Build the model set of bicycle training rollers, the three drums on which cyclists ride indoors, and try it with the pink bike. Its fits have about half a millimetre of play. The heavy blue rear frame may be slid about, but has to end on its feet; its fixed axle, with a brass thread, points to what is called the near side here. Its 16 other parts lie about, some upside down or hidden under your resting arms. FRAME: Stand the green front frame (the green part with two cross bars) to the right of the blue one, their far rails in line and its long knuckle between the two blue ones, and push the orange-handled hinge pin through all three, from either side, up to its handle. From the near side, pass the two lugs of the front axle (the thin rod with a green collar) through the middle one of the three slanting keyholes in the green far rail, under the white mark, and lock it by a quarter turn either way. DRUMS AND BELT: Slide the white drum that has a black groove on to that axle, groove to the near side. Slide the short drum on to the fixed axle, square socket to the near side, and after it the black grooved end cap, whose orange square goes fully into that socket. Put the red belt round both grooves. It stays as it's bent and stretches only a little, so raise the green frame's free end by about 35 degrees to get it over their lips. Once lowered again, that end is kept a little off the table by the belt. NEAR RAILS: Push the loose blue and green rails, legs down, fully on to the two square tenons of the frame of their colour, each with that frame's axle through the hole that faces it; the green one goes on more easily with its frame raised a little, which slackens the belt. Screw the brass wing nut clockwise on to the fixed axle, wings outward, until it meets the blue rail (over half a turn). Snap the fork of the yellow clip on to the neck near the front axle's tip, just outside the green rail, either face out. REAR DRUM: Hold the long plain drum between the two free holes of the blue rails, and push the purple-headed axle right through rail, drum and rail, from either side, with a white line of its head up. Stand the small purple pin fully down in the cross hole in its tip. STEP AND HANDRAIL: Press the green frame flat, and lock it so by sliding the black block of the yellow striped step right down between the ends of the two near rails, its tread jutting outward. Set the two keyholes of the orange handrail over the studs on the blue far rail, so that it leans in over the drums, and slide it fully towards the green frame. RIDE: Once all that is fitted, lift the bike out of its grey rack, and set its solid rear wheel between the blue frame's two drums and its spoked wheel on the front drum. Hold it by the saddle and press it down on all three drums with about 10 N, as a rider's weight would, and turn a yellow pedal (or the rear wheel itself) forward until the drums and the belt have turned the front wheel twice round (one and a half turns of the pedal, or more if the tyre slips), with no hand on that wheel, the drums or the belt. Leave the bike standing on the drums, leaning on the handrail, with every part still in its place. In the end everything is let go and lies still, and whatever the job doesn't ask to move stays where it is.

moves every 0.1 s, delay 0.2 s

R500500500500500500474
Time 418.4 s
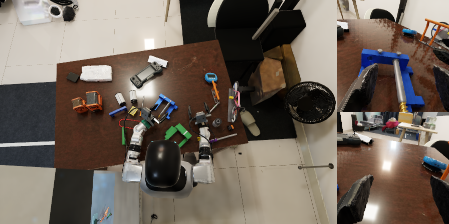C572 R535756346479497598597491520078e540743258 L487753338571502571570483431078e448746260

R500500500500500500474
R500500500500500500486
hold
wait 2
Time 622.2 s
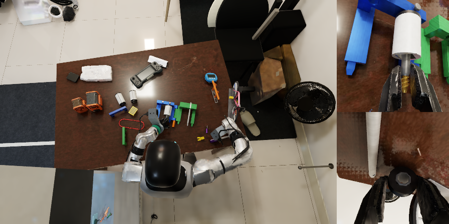C572 R585770312538592509458509590037e572701271 L493765326547558567585450483019e449746260

L494499504
L494498504502497501500
L494497504502497501500
L493497505502497501500
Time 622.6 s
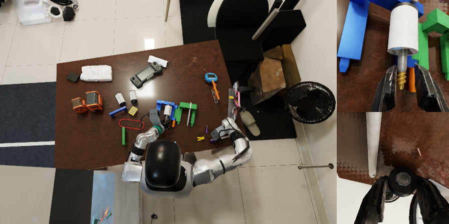C572 R585770312538592509458509590037e572701271 L494765325548558565585450482026e450747260

L494497505502498502500
L489491498502497502500
L484485491502497502500
L485475490502498501500
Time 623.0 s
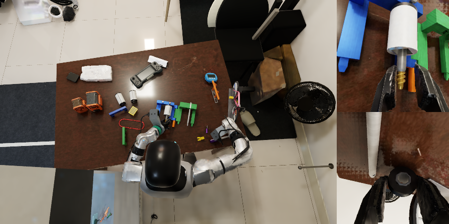C572 R585770312538592509458509590037e572701271 L494765325548558565584449482026e450747259

L488469495
L492477499
L493488501
L493496502500497501500
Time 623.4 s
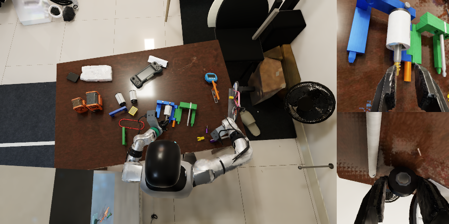C572 R585770312538592509458509590037e572701271 L491757321549557566584450481026e448747258

L494498504500497501500
L494498504501497502500
L493498504501497502500
L493499504501497502500
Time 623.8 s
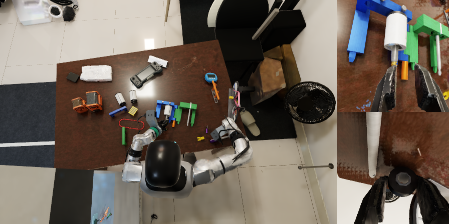C572 R585770312538592509458509590037e572701271 L491756321549558566584449482026e449746259

L494499503501497502500
L494498503501497501500
L494498504501497502500
L493499504501497502500
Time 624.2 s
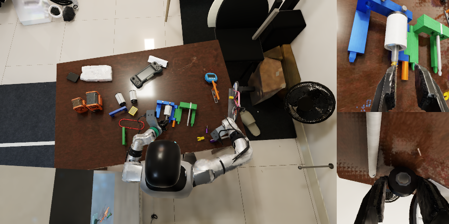C572 R585770312538592509458509590037e572701271 L491756321548558566584450482026e449746259

L494499503501498502500
L494499503
L494499503
L496498504e498499501
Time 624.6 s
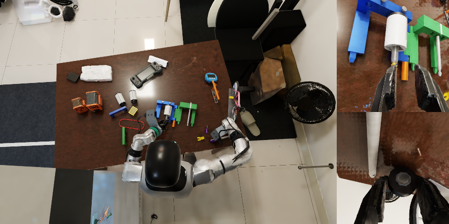C572 R585770312538592509458509590037e572701271 L491756321548558566585450482026e449746259

L500497504502500500500e497499503
L506495505503502498500e496498505
L512493505504505496500e495497508
L518491506504507495500e494496512
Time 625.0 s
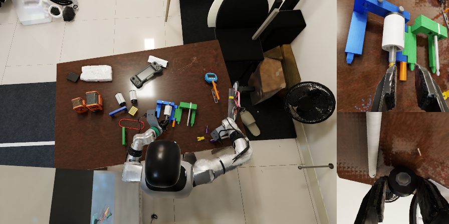C572 R585770312538592509458509590037e572701271 L493755321550557565583449480026e448746260

L522490506505509494500e492494515
L525489504505511493500e491493517
L527489502505513493500e491491518
L528489501506514492500e491490520
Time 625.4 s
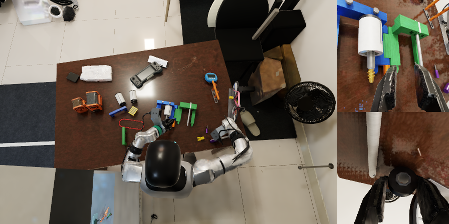C572 R585770312538592509458509590037e572701271 L502752322565548559574443465026e446744265

L527490501506514492500e490488521
L524492501506514492500e489485521
L519494503507513493500e489483522
L514495504507513494500e488481522
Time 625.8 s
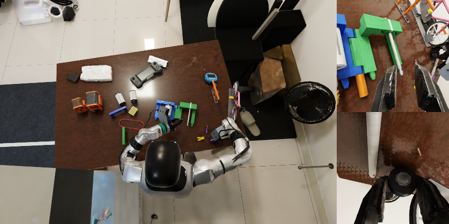C572 R585770312538592509458509590037e572701271 L512749320579538548561439449026e443741271

L508496506508512495500e489480521
L502497509509511495500e489478520
L494498512511510496500e488476518
L487497515512509497500e488474517
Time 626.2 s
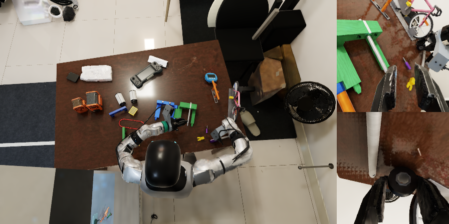C572 R585770312538592509458509590037e572701271 L518748319590529533544439434026e440734279

L481495517514508498500e488474515
L475493519515508499500e489473513
L469491521517507500500e489472511
L464489522518507501500e489472509
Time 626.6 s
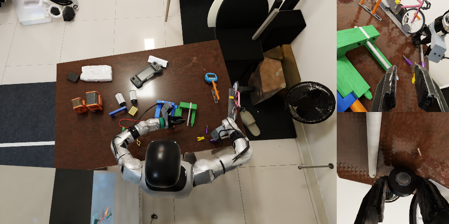C572 R585770312538592509458509590037e572701271 L515749321595523522531446421026e436726285

L460487520519507502500e489473506
L457485518519508504500e490473504
L455483516519508505500e490474502
L454482514519508506500e491475500
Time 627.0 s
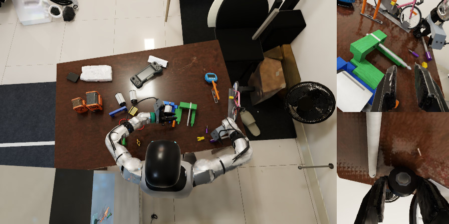C572 R585770312538592509458509590037e572701271 L503747325597522512520462410026e432716288

L454482512518507506500e491477498
L455481510517506507500e491479497
L457482507516506508500e492480496
L459483505515506508500e493482495
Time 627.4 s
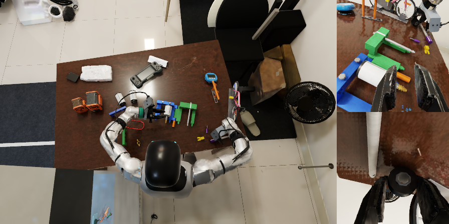C572 R585770312538592509458509590037e572701271 L486743326596528502508481402026e429707288

L463485504514505507500e494485495
L467486504512503506500e494488495
L473486505511502505500e495489495
L479487506509501504500e496491496
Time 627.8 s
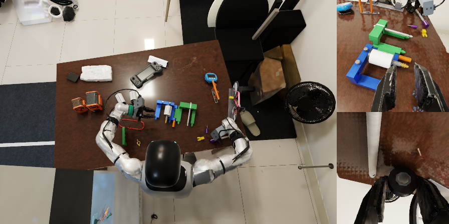C572 R585770312538592509458509590037e572701271 L474740325593537496499492400026e427702287

L485488508508499502500e497493497
L491489509507497501500e498495498
L494489510506497500500
L496490510506497499500
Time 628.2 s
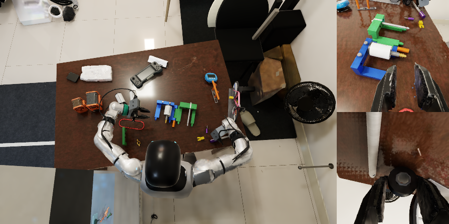C572 R585770312538592509458509590037e572701271 L469739324591541493495495400026e426701286

L497490511506497499500
L497490511506496499500
L497491510506497499500
L497491510506497499500
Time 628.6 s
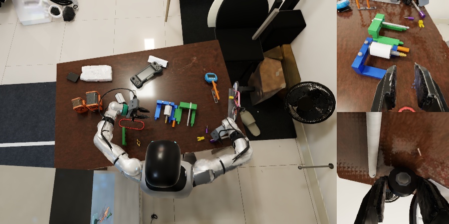C572 R585770312538592509458509590037e572701271 L469739324591541493495495400026e426700286

L497490511506497500500
L497490511506496500500
L497491510506496499500
L497492509505497499500
L496491510506497500500
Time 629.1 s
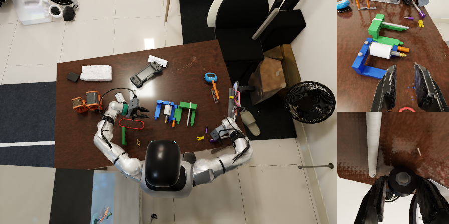C572 R585770312538592509458509590037e572701271 L469739324591541494495495400026e426700286

L496491511506497500500
L496491510506497500500
L496503510506497500500
L497516510506497500500
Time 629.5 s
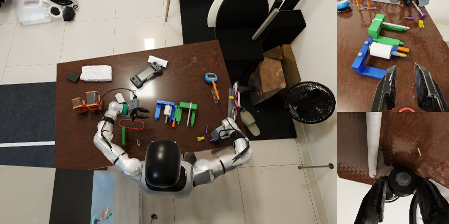C572 R585770312538592509458509590037e572701271 L469739324591541494495495400026e426701286

L496511511506496499500
L495507514507496499500
L495507514507496499500
L495510513507496499500
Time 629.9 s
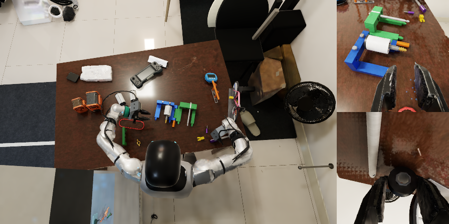C572 R585770312538592509458509590037e572701271 L470746323591541493494494400026e428706288

L494502513507496500500
L495500514507496500500
L495500513507496500500
L496501512506496499500
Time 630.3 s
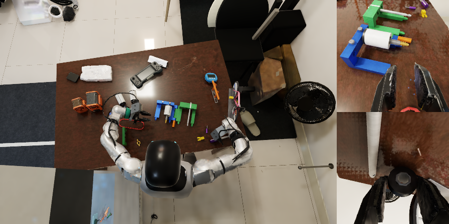C572 R585770312538592509458509590037e572701271 L470752323591541493494495400026e430710288

L495500512506496499500
L495499513506496500500
L494499513506496500500
L494499513506496500500
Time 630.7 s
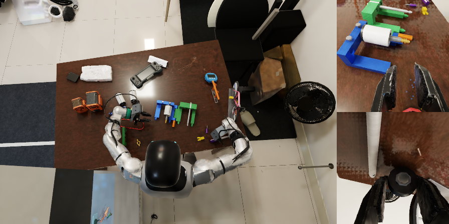C572 R585770312538592509458509590037e572701271 L470755323591540492494495400026e432713289

L494498512506496500500
L493495512506495500500
L494493512506496500500
L495492511506496500500
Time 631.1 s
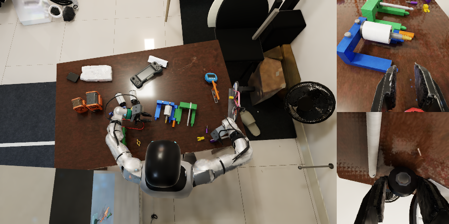C572 R585770312538592509458509590037e572701271 L470757324591540493494495400026e433716289

L494492512506496500500
L495493511505496500500
L495493511505496501500
L494492511505496500500
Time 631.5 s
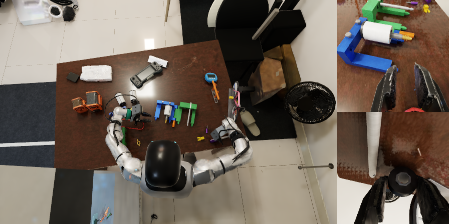C572 R585770312538592509458509590037e572701271 L470757324591540493494496400026e433716289

L495493510505497500500
L494494511505497501500
L494493512505496500500
L495493511505496500500
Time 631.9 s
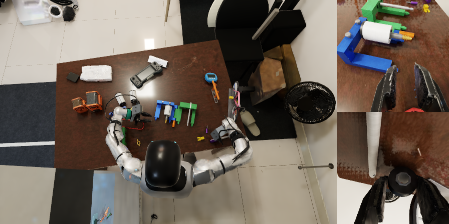C572 R585770312538592509458509590037e572701271 L470757324591540493494496400026e434716289

L495492511505496500500
L495493511505496500500
L494493511505496501500
L494493512506496501500
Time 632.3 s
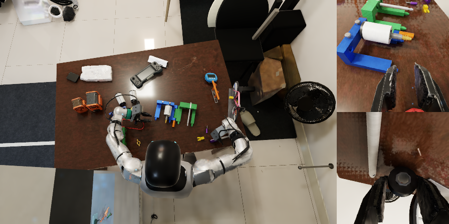C572 R585770312538592509458509590037e572701271 L470757324592540492494496400026e434717289

L494493511505496501500
L494493510505496501500
L494493510505496501500
L494493510505497501500
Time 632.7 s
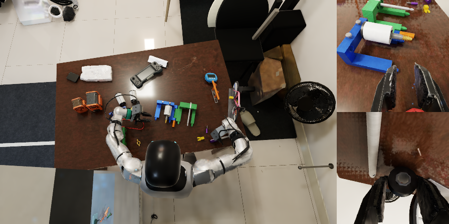C572 R585770312538592509458509590037e572701271 L470757324592540493494496400026e434717289

L495493511505497501500
L494493511506497501500
L495493511505497501500
L495493511505497501500
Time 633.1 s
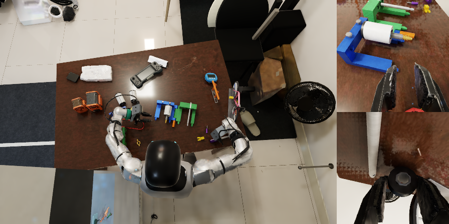C572 R585770312538592509458509590037e572701271 L470757324592540493495496400026e433716289

R498489500 L494493511505496501500
R496478500500499501490 L494493511505496501500
R481476501501494504490 L495493511505497501500
R465481502503490508490 L495493511505497501500
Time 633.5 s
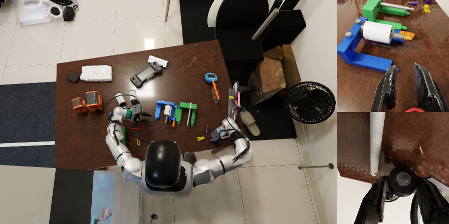C572 R586767311539592508458510590037e573699270 L470757324592540493495496400026e433716289

R462487501503489509490 L494493511506496501500
R461488502504489509490 L494492511506496501500
R459488502504489510490 L495493510506497501500
R460488502504489510490 L495493510505497501500
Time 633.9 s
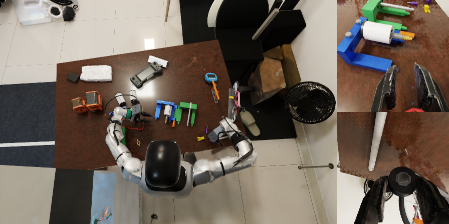C572 R575762311530595514447504585037e574695267 L470757324592540494495496400026e433716289

R459489502504489510490 L494493511505497501500
R457490502504489509490 L494494510505497501500
R458491501504490509490 L494493511505497501500
R458491501505490509490 L494493511505497500500
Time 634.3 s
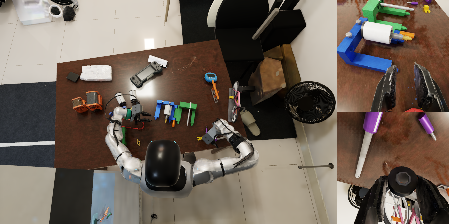C572 R564760311519596519438496578037e574693266 L470757324592540493495496400026e433716289

R456492500505489509490 L494493511505496500500
R457493501505490508490 L494492512505495500500
R456493501505490508490 L494492511505496501500
R456494500505490508490 L495493511505497501500
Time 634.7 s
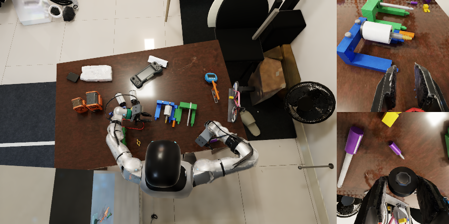C572 R550758310506597525430487570037e574694267 L470757324591540493494496400026e434717289

R459494500505490507490 L494493511505497501500
R459494500505491506490 L494494511505496501500
R458494500505491506490 L494493511505496501500
R460494500505491506490 L495493510505496501500
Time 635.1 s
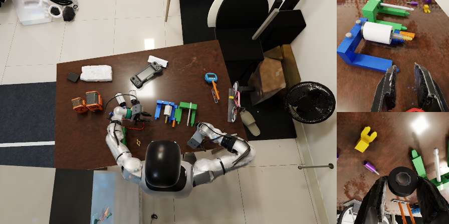C572 R535757310494596529424477561037e573697270 L470757324591540493494496400026e434716289

R461496500506491506490 L494494510505496501500
R460497500506490507490 L494494510505497501500
R465498500505492506490 L494494511505497501500
R466500501506492505490 L494493511505497501500
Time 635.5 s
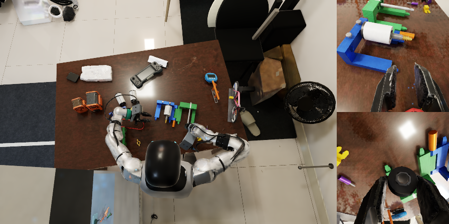C572 R521756310484593532420468551037e569703276 L470757324592540493495496400026e433716289

R462502500507491505490 L494493511505496500500
R471501501506492504490 L495493511505496500500
R473504503508493503490 L495493511505496500500
R471507504509493504490 L495493511505496500500
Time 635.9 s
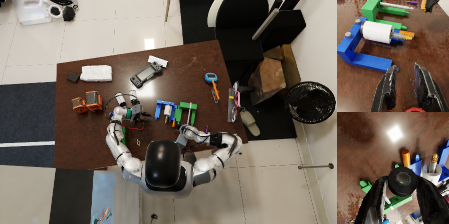C572 R507757309473590535418460540037e564709282 L470757324591540493494496400026e434716289

R475505503508494504490 L495493511505496500500
R480506504507495502490 L495493511505496500500
R479507502507494502490 L495493511506496500500
R477508501507494503490 L495492511506496500500
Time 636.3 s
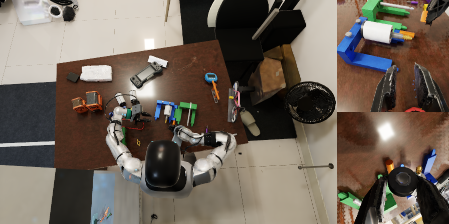C572 R500759311469586540416455532037e559714284 L470757324591540493494496400026e434716289

R486505502505497502490 L496494508504497500500
R487503502504497502490 L496495507503498500500
R487503501504496502490 L497495507503498501500
R486503500504496503490 L496495508503497500500
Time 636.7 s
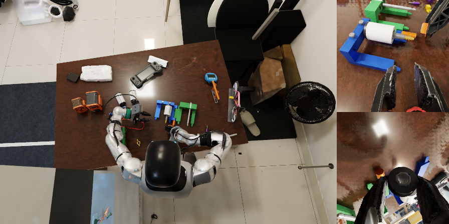C572 R495762311466583543416452525037e556717286 L469757325591540495495497400026e433716289

R487502499504496502490 L496495506503498500500
R487501499504496502490 L496496506503498501500
R488501499503497502490 L496495507504498501500
R488501500503497503490 L497495506503498501500
